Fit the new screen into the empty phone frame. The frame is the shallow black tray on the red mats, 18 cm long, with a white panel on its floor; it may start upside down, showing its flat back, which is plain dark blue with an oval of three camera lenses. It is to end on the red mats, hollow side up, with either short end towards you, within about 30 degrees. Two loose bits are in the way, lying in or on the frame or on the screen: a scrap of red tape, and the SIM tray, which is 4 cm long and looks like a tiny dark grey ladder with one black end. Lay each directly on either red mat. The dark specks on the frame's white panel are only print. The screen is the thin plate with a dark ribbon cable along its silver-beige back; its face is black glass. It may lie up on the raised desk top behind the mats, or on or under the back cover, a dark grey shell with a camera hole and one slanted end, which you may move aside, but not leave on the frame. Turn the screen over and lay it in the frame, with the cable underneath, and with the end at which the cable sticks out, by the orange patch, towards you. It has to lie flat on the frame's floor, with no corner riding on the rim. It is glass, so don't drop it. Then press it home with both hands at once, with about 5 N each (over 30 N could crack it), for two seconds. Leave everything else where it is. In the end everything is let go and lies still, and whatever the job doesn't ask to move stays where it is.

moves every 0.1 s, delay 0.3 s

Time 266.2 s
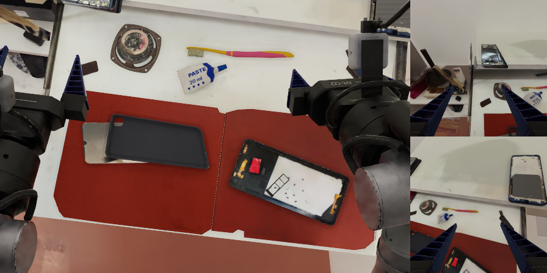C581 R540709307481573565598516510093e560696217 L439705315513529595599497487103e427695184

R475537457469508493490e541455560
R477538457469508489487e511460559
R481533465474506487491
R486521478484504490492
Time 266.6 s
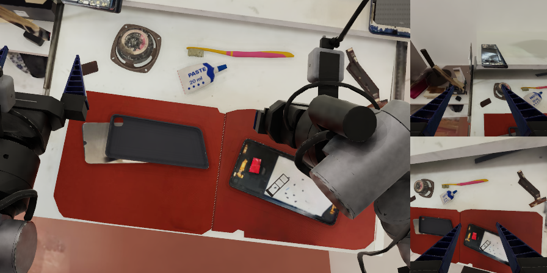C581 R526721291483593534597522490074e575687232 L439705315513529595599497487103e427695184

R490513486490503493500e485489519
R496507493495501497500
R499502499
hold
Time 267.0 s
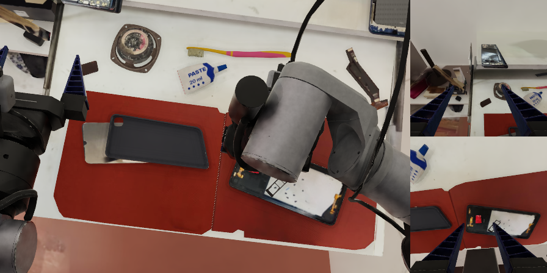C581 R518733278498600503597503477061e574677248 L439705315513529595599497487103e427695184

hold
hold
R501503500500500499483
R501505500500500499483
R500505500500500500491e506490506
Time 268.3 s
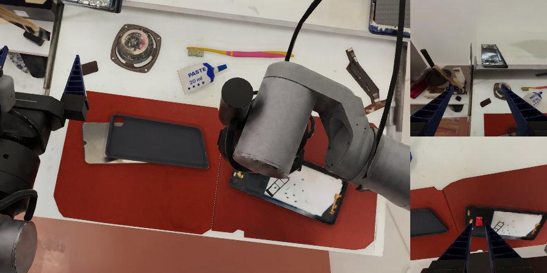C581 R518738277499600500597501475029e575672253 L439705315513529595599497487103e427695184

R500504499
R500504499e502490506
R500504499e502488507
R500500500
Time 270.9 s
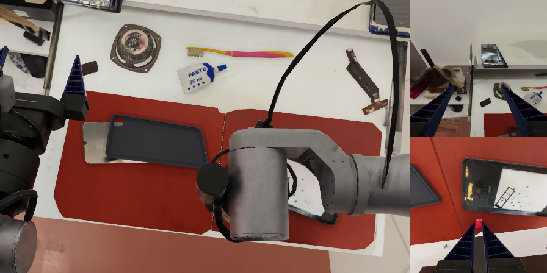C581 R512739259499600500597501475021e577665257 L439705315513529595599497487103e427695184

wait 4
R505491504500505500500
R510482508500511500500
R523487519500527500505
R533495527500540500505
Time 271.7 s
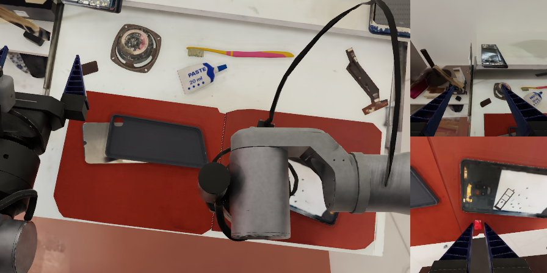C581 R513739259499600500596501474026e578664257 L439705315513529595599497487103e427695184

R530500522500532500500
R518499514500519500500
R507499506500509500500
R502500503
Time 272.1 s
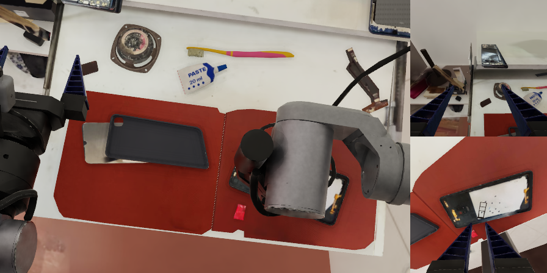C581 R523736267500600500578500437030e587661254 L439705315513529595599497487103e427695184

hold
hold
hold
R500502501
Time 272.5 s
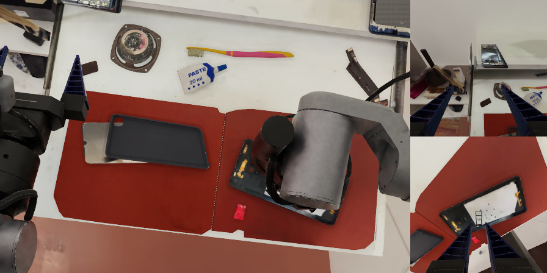C581 R526736269500600500569500428030e590660252 L439705315513529595599497487103e427695184

R501504501
R501505500
R501506500
R501506499
R500506499
R499505499
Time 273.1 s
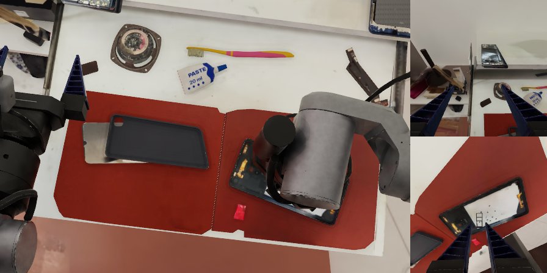C581 R527737270500600501569501428030e590661251 L439705315513529595599497487103e427695184

R499504499
R499504498
R499504498
R499504498
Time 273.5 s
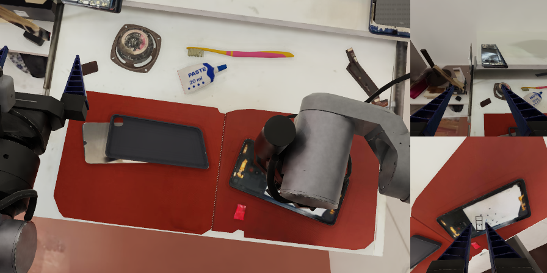C581 R527739270500600501569501428030e590661251 L439705315513529595599497487103e427695184

R500500500
hold
R500499500
hold
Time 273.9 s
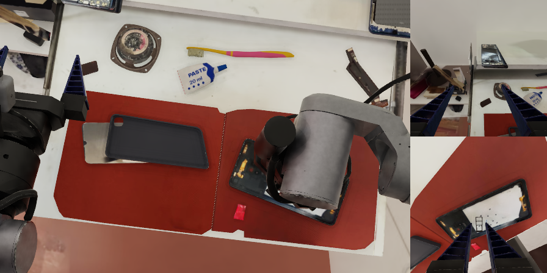C581 R527739270500600501569501428030e590662250 L439705315513529595599497487103e427695184

R500500500500500500477
R500500500500500500477
R500500500500500500488
hold
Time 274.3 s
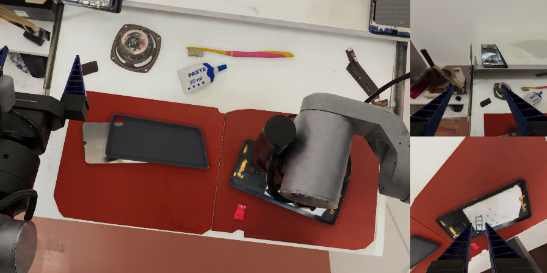C581 R527739270500600500569500428025e590661251 L439705315513529595599497487103e427695184

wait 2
R500493500 L505504497496501493500
R500487500 L509507493492501486500
R514485512 L515511488484500477500
R530487522 L521515484478498469500e480498513
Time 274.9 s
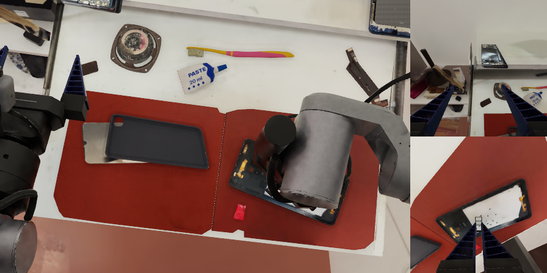C581 R527739270500600500569500428013e591661250 L440706314514530594599495486103e426695184

R541493530 L522514484475494470494e485500518
R543498530 L524517483473492475494
R541504526 L525514485472488478494
R536508524 L525515485470485481500e505505535
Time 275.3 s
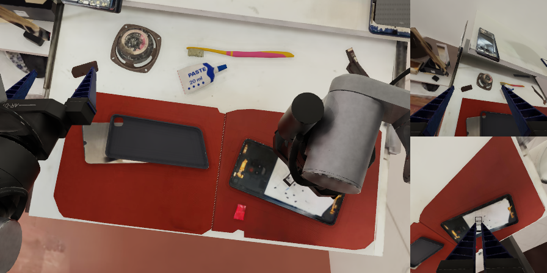C581 R536734275500600500570500429013e595656249 L447712308527547584589455497102e423695189

R519511513 L524513486471483485500e501502540
R506513504 L523516485470484490500
R498511499500500500514 L525515486470482494495
R499507499500500500514 L525514487471480497495e518495547
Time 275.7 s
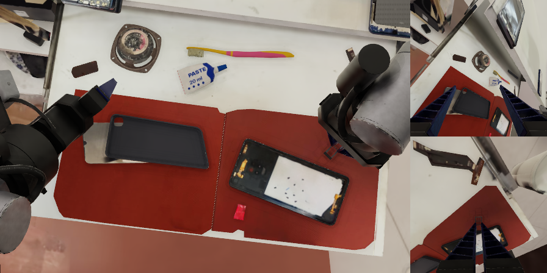C581 R551736285500600500570500428013e601652246 L457720300530572563567437539096e426698202

R498503500500500500509 L525513487473479501495e476482554
R499502499e498506499 L520515487473479506500
R499495499 L517517485474478510500e458452574
R499487500 L515518485474475514500e485451572
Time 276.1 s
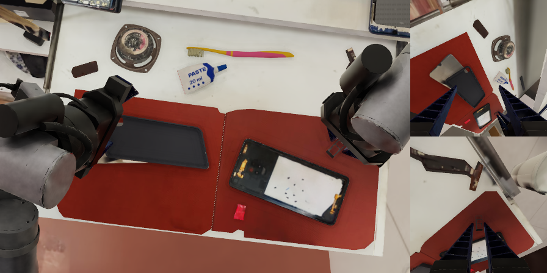C581 R552739286500600501569501428025e601653245 L467726294523591534544459580091e431695221

R503478500 L508515490480479514500e503462553
R508473501 L503509496488487511500e510475533
R508479502 L500504498495495505500
R505487501
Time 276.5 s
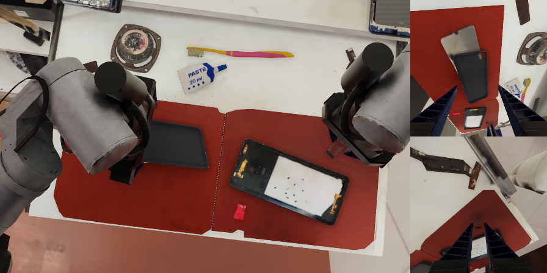C581 R553736285501600500569500428025e601653245 L475732288507600507519492598089e421683243

R502494500 Le495493505
R500497501 Le495493505
L499499502
hold
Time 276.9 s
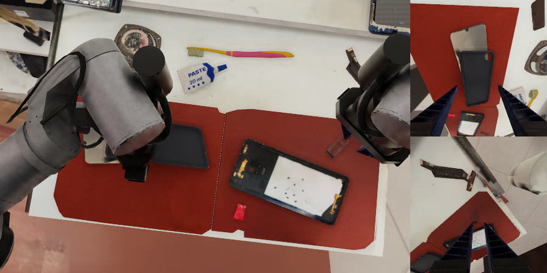C581 R556729285501600500569500427025e604648244 L476733287500600499511500599089e423677250

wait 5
L500503499
L500505499
L500509498
L500512498e491491505
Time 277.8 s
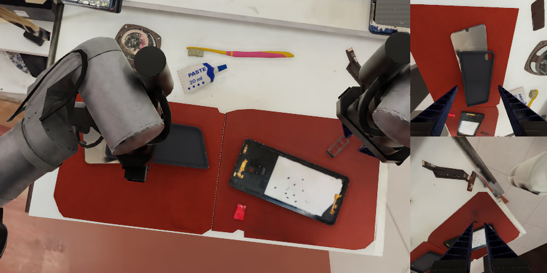C581 R556729285500600501569500428025e604648244 L476733287500600500512500599089e421676251

L500511498e489487507
L497507501
L500504500
L500503500
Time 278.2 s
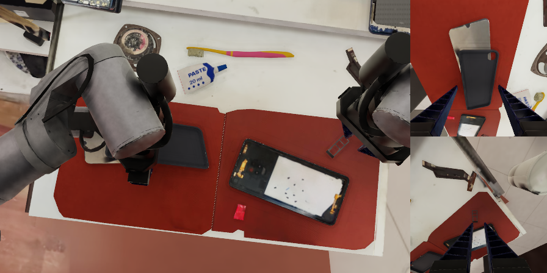C581 R556729285500600501569500428025e604648244 L476737286501600499511501599089e420674252

Le495491505
Le495490506
L498499502501501501474
L500500500501500500474
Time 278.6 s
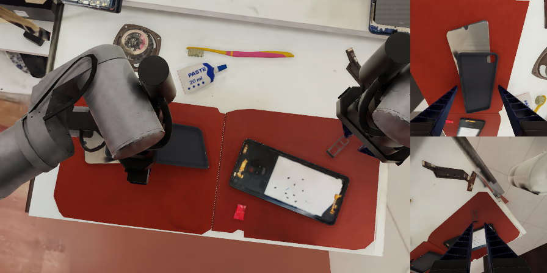C581 R556729285500600501569500428025e604648244 L476739286500600499511501599089e419673253

L500500500500500500486
L499500500500500500494
L500500500500500500494
L500500500500500500494
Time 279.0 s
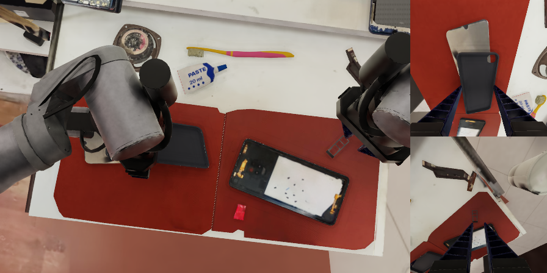C581 R556729285500600501569500428025e604648244 L476739287500600500511500599069e417670254

L500500500500500500504
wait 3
R494502496500508500511 L500493498
R488503492500516500511 L500485496
R479506486499527501526 L498487473
R472508482500537501522 L495493451501499500500e476496491
R469509479500539500532 L495501442500499500500e475496489
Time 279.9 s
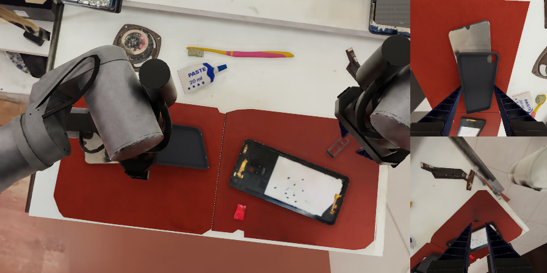C581 R554729284500600501562500422033e603649244 L476737286500600500511500599069e416670254

R469509478499538500522 L495504446
R471509480499536501529e487527497 L498510468
R472509480500534501520e485527496 L499515488
R479506486500525500517 L500510499500499500520e498492506
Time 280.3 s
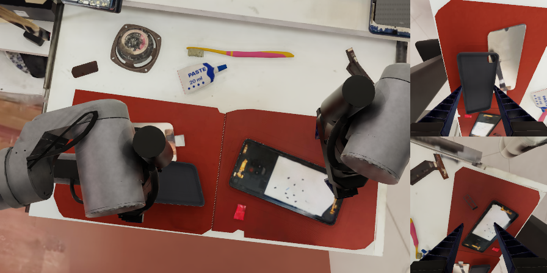C581 R542732278500600501511501401071e601655244 L474735268500600501508499600069e409669251

R487504489499515500509 L500505498499499500520e497487509
R495503495500507500500 L498501502500501501512
R499502497
R501501498 L497488500
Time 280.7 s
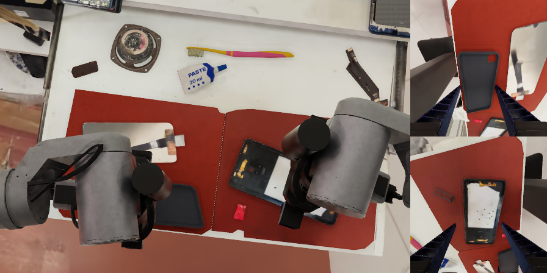C581 R532734272500600501468501405100e596664243 L474739262500600500508500600082e407670249

R501501499 L494476499
R501502499e503491505 L492474501
R501502499e503489506 L490479500e487477506
R503501500 L493489500e491482505
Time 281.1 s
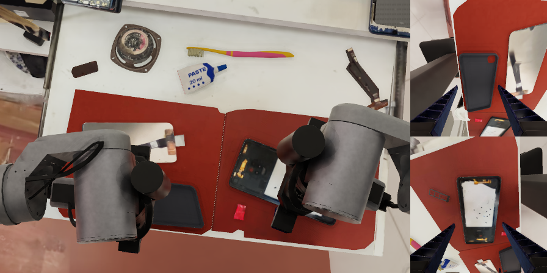C581 R531734271500600501465501406103e595665243 L472736262499600499509501600088e406666251

R502501500 L498497501
R502501500
R502501500
R502501500
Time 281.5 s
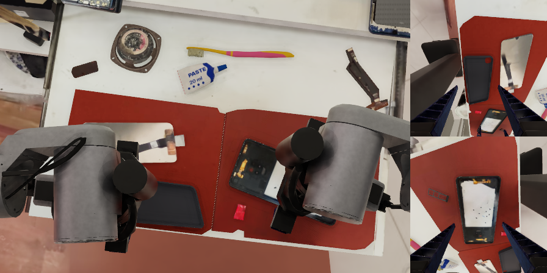C581 R531735271500600501465501406103e596663244 L470729262500600500509500600088e403660252

R502501500
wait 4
R500502499
R501504499
R501508499
R501510499
R500509498
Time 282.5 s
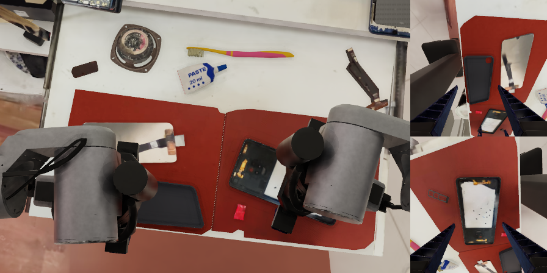C581 R531735271500600501464501407103e596663244 L470729262500600500509500600088e403660253

R499507498
R499504499
R499502499e500497503
R498502499e500497503
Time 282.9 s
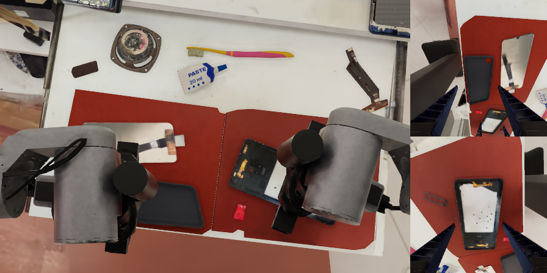C581 R532738271500600501464501407103e596663243 L470729262500600500509500600088e403660253

hold
R500500500500501500470
R500499501500501500470
R500499501500500500482
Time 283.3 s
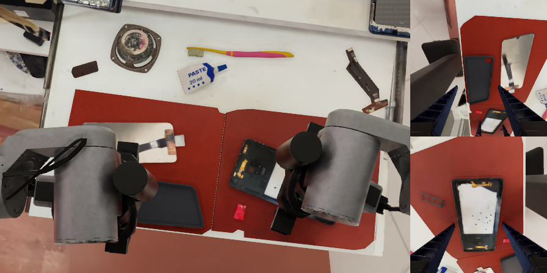C581 R532739270500600501464500407103e596663244 L470729262500600500509500600088e403660253

R500500501500500500494
R500500501500500500494
R499499500500499500494
R499499500500499500504
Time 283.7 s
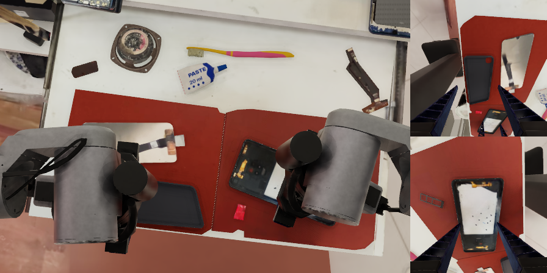C581 R532740270500600500463500407079e596663244 L470729262500600500509500600088e403660253

R499493501500496500500 L498502508500499500500
R499487501500493500500 L496505517500498500500
R499487503501475500500 L491509531500495500494
R498490503501458501500 L489511540500494500494
R499494503500455500500 L488511542500494501492e502493505
R500497503500455500500 L489511540500495500495e505495506
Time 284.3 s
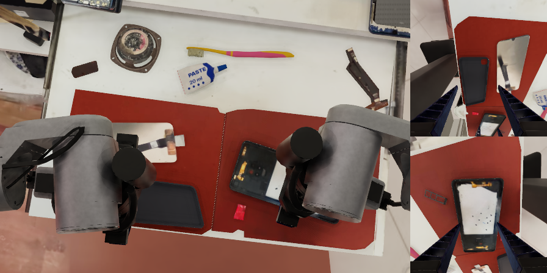C581 R532737270500600500475500403079e596661245 L469731267500600500508500600087e403660253

R499499503500455500500 L491508529500496500500
R500500503501455500500e493500507 L494505518500496501500
R498501503500454500500e492502506 L499502509
R497501502500455500500 L499501503
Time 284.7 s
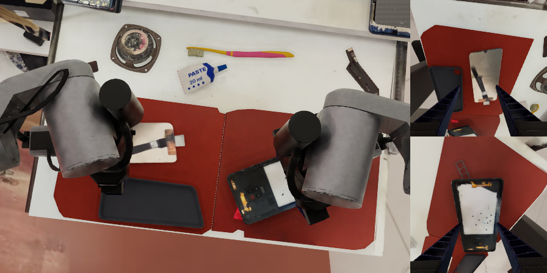C581 R531734271500600500543500410079e595656250 L465735283500600500501500600079e404658254

R498503502500455500500
R498505502500455500500
R498509501500474500500
R498513500500492500500
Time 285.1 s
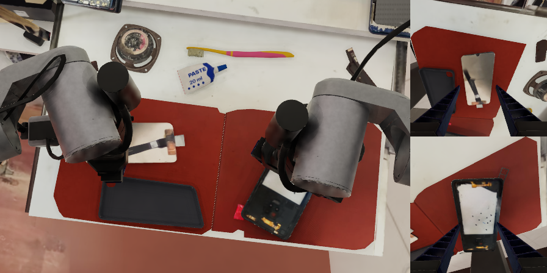C581 R531735272500600500591500459079e592655253 L464736286500600500499500600079e405658255

R499510499500498500519e497510497
R499505498500499500519e499508497
R498501500500500500512
hold
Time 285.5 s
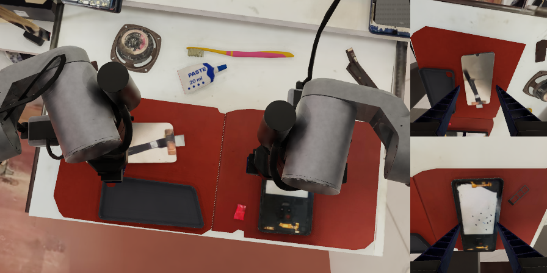C581 R531738273500600500600500490082e590655255 L464736286499600500499500600079e405658255

R499494500
R499487500
R504479501
R508475501
